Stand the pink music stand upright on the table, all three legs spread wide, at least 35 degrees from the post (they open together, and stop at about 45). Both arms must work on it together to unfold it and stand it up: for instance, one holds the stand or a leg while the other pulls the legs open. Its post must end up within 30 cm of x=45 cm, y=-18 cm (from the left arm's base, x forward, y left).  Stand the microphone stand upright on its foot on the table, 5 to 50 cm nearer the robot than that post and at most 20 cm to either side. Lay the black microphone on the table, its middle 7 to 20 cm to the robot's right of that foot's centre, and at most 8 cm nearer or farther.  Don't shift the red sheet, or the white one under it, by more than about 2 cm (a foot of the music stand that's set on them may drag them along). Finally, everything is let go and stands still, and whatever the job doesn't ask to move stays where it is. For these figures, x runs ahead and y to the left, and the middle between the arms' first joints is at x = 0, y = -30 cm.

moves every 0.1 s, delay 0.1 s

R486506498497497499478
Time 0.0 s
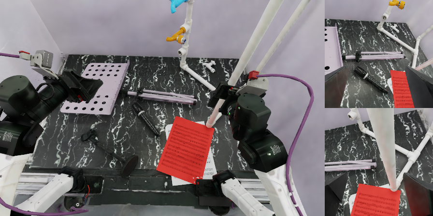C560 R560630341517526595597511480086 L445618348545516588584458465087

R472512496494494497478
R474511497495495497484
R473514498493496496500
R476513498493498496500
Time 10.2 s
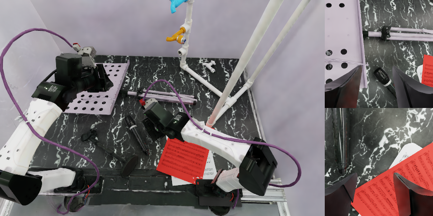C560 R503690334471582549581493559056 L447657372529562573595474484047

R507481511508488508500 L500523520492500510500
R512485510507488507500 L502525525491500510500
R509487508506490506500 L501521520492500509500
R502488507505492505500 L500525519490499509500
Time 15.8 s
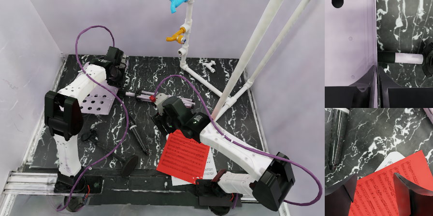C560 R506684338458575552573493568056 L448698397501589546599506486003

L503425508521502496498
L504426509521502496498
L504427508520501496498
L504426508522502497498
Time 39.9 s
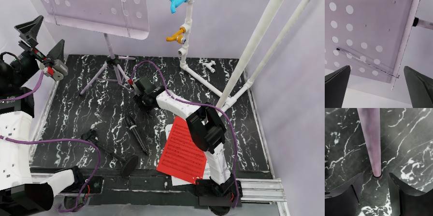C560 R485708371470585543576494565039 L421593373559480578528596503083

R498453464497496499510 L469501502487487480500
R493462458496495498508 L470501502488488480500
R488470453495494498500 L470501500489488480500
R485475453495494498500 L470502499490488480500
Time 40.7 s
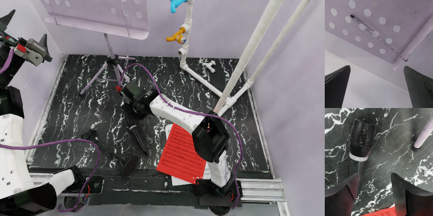C560 R475697349469589532570499572049 L409585371538475589554584500083

R484480456495496499500 L481509501493493488500
R484482456495496499500 L485510503494494491500
R485485457494496498500 L488512504494496493500
R485487456493496497500 L489512505494496494500
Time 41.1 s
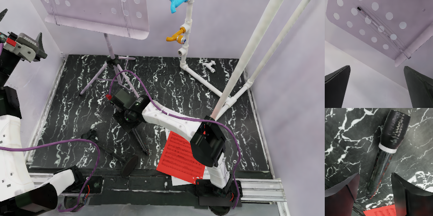C560 R467694337467591527566502575049 L406584370534475591560580500083

R484490455493495497500 L490512504495496495500
R485496455492495496500 L490511504495496495500
R487500454491495495500 L491510504496497496500
R489500457491496495500 L493509504497498497500
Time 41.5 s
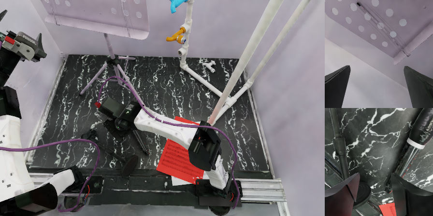C560 R460692325466592522563505577049 L405586371531477592562578499083

R491498462492496496500 L496506503
R493497467493496496500 L498505503
R497497475494497496500 L499505503
R499498479495497496500 L500505503
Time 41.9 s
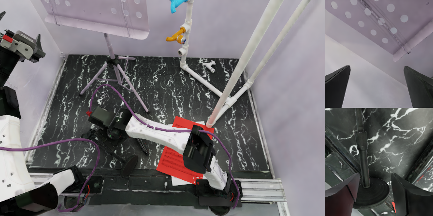C560 R455692317467593517561508579049 L404586371529477593563578499083

R501498481495497496500 L500505503
R501498481496497497500 L500505503
R500497481496497497500 L500503502
R501497482496497497500
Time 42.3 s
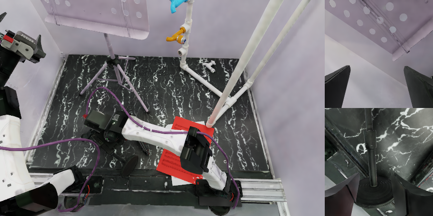C560 R453692313468594515561509579049 L404587371529478593563577498083

R500497483496497497500
R501498484496497497500
R502498486497497497500
R504498487497497497500
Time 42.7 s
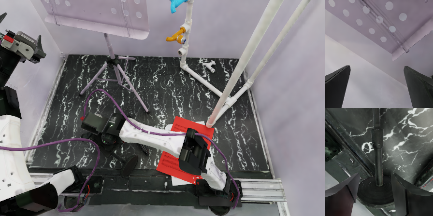C560 R452692311468594513560509579049 L404587371529478593563577498083

R504497490497497497500
R505497492497497498500
R505497492498497498500
R505498492498498498500
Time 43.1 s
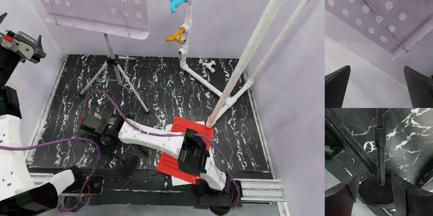C560 R452692310468594512560510579049 L403588371529478593564577498083

R505498493498498498500
R504497495
R502497497
R500497499
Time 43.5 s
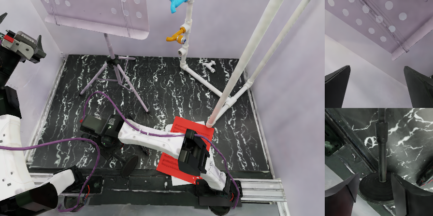C560 R453692308470595510559510580049 L403587371529478593564577498083

R499498500
hold
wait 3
R499511501499498497500
R498523501497497494500
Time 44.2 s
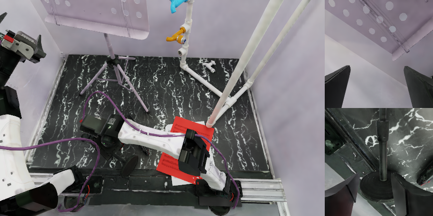C560 R453692308470595510559510580049 L403587371529478593563577498083

R497538501494496490500
R499551500492496486500
R503549500492496486500
R506541501492497487500
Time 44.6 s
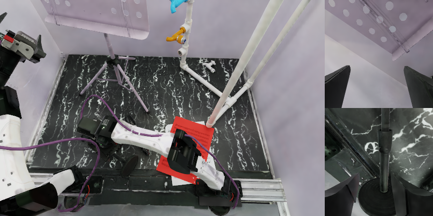C560 R449704308479598503557510582049 L403587371529478593563577498083

R508529501493497489500
R507522502494498491500
R508516502495499493500
R510512502496500494500
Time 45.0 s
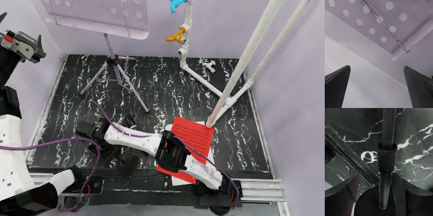C560 R449710307485599498555510583049 L403587371529478593563577498083

R510507503497500495460
R508504504498500497460
R506504505499501498462
R505504503499501498485
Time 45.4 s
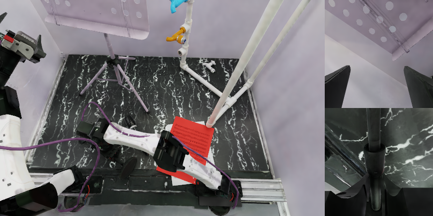C560 R450712307487599496554510583016 L403587371529478593563577498083

R505504503499501498485
R505504503500501498485
R503488504503502503490
R502471504507502507490
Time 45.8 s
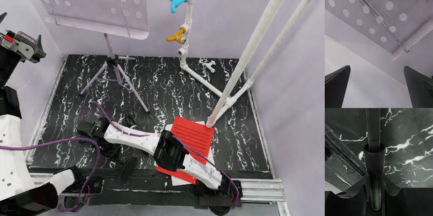C560 R450712307487599494555512583016 L403587371529478593563577498083

R502449506511504513490
R497427509515505520490
R492429507513504520490
R484420507514504526490
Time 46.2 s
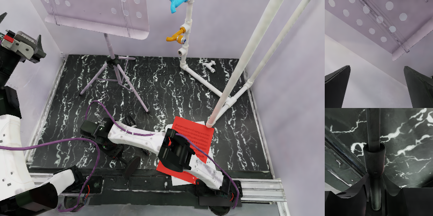C560 R454705309483599503556507583016 L403587371529478593563577498083

R482421507515504528490
R485433508516504529490
R484437511517503530490
R479445515518502533490
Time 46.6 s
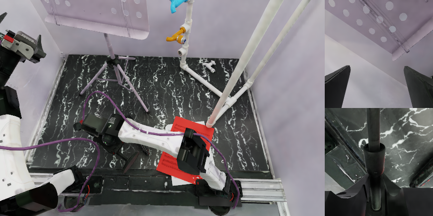C560 R454692311467593515556507583016 L403587371529478593563577498083

R473450518520500535490
R469454520521498537490
R467453522522497538490
R464449523523497540490
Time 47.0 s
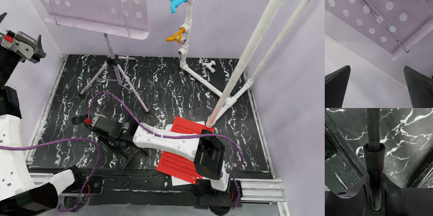C560 R454692314452584525553505584016 L403587371529478593563577498083

R462442525524497542490
R464439522520498537490
R466436518516499532490
R469436513512500527490
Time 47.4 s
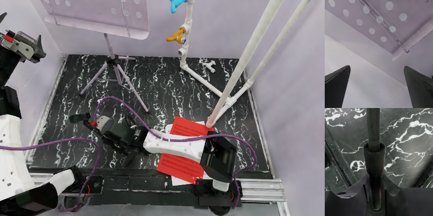C560 R451693318439572532550503587016 L403587371529478593563577498083

R472437514515500530490
R475440516518499533490
R475439520521498538490
R472434524522498540490
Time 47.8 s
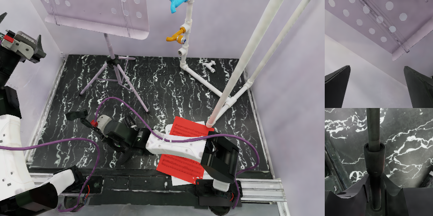C560 R450694320431563536547502588016 L403587371529478593563577498083

R470428521520499537490
R470422514516499534490
R472423507513499529490
R477429504511499526490
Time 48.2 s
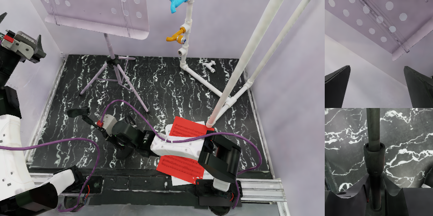C560 R448692325424552540547500588016 L403587371529478593563577498083

R481435503510499524490
R481435506512499527490
R481437509514498529490
R481442511515498529490
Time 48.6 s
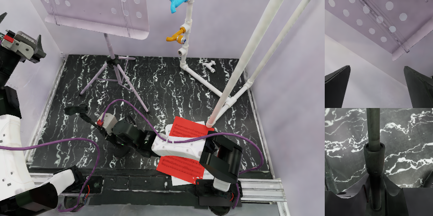C560 R446687326419542542546499589016 L403587371529478593563577498083

R482450510514498527490
R484454512513498526490
R483455513513498526490
R484457511512498524490
